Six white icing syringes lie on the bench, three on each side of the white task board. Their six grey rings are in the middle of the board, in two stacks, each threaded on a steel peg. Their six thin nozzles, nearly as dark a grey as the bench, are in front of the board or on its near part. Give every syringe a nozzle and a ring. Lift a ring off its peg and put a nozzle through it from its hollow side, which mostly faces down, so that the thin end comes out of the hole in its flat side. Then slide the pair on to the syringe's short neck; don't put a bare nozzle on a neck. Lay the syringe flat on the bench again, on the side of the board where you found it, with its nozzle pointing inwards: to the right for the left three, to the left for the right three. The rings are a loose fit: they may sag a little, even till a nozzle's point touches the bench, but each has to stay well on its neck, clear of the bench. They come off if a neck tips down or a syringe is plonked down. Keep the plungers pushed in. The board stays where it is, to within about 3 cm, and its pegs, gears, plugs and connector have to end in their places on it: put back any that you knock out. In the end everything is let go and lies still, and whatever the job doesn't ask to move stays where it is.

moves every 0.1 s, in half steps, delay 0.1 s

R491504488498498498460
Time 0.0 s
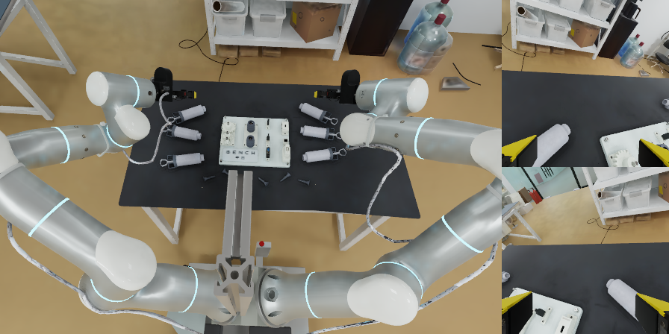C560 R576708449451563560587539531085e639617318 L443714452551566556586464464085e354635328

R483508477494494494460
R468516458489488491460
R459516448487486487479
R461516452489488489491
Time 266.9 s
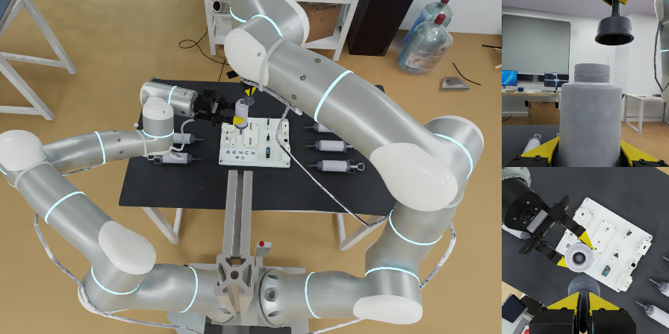C560 R502666409500600500589500546006e576599309 L500699414598502479479499402043e352668347

R490500503 L502494502
R492504502 L500494504
R494508502 L500494504
R494508502 L500496504
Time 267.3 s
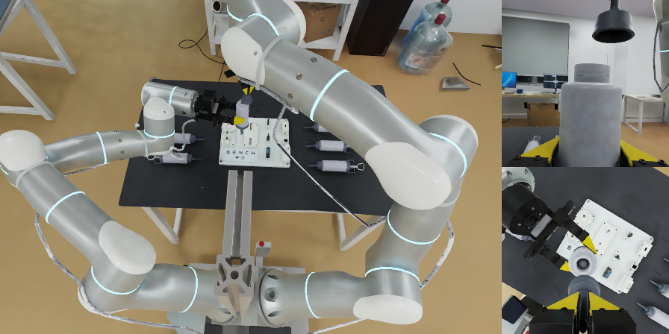C560 R500666410500600500589500546006e575600309 L501699414598501479479500402043e352669348

R496504500 L500496504
L500496502
hold
hold
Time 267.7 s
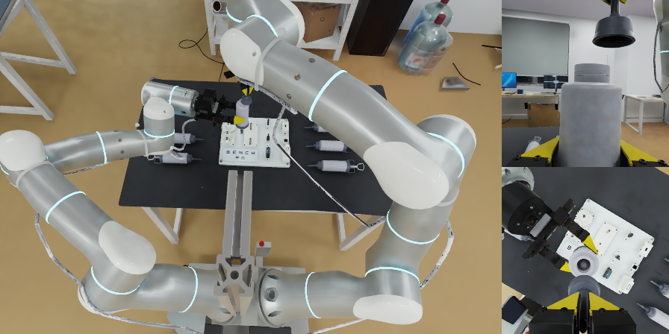C560 R500667410500600500589500546006e574600310 L501699414598501479479500402043e352669348

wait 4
R494506508
R489512517
R487522523
R485526525
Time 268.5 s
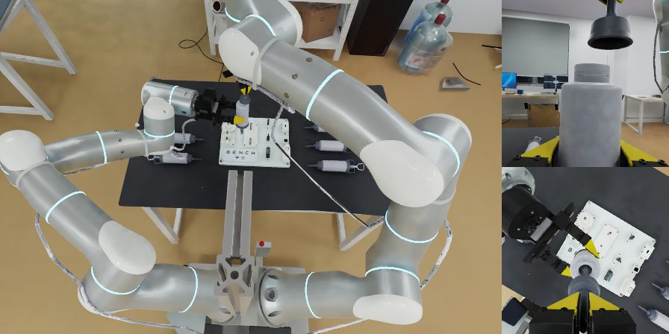C560 R499668412499600500589501546006e573601311 L501699414598501479479500402043e352669348

R491526517
R496524506
R500522500
R500522500
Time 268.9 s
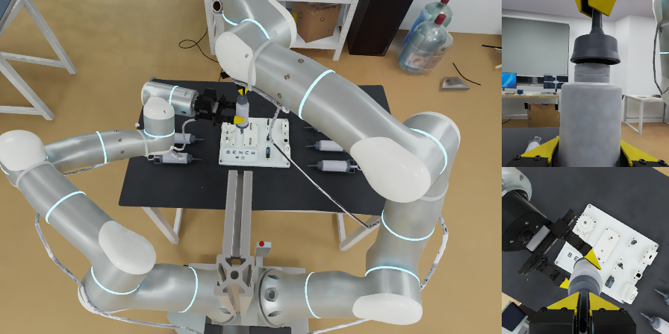C560 R497672415499600500589501546006e570603314 L501699414598501479479500402043e352669348

R500514502
R498510506
R496506508
R496504508
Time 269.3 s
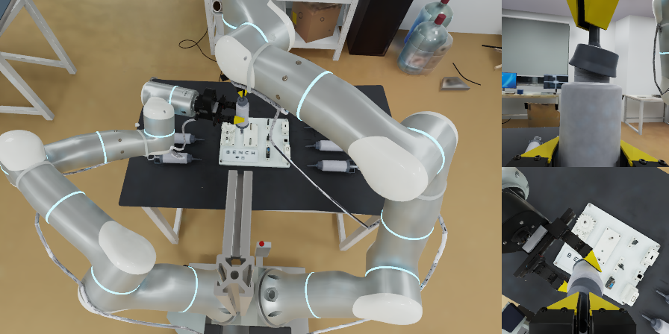C560 R497675416499600500589501546006e570603314 L501699415598501479479500402043e352669348

R498502502
R502502496
R504504492
R504504492
